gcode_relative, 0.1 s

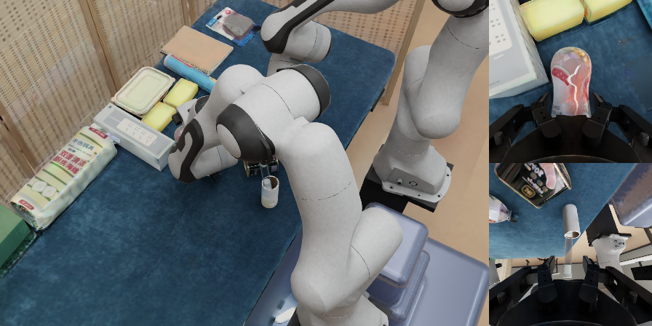R 310 -34 188, -24 78 -57, -97 -23 10, 49. L 544 1 29, 32 -16 -93, -45 -89 0, 72. Camera -29 699 1281, 28 -48 -83, -87 -50 0

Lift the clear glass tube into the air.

T1 G91 G1 X0.0 Y0.0 Z0.0 A0.0 B0.0 C0.0 S50.0
T2 G91 G1 X0.3 Y0.2 Z0.4 A0.0 B0.0 C0.0 S31.0
